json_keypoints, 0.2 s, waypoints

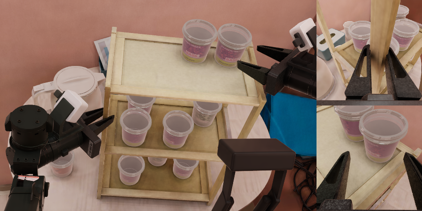R 286 -114 461, 76 60 -25, 62 -78 0, 71. L 255 169 329, 60 -79 -13, -80 -60 -1, 20. Camera -250 218 954, 64 -19 -75, -14 -98 13
{"right": {"points": [195.3, -186.2, 491.3, 258.0, -78.6, 460.9, 314.4, -149.4, 461.3]}, "left": {"points": [183.2, 264.0, 344.7, 238.8, 157.0, 328.7, 270.7, 180.9, 329.2]}}

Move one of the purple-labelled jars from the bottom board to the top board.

{"right": {"points": [161.3, -197.9, 491.6, 218.7, -86.4, 461.3, 280.4, -158.4, 461.7]}, "left": {"points": [183.1, 263.9, 344.8, 242.0, 159.4, 328.8, 267.3, 178.4, 329.1]}}
